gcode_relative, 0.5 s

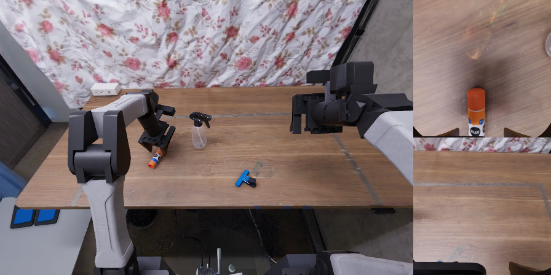R 341 -247 234, 75 0 -66, 0 -100 1, 72. L 421 240 47, 19 -10 -98, -35 -94 2, 63. Camera -66 37 637, 69 1 -73, -1 -100 -2

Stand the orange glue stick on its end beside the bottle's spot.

T2 G91 G1 X1.8 Y0.4 Z-17.7 A4.2 B11.4 C0.4 S62.6
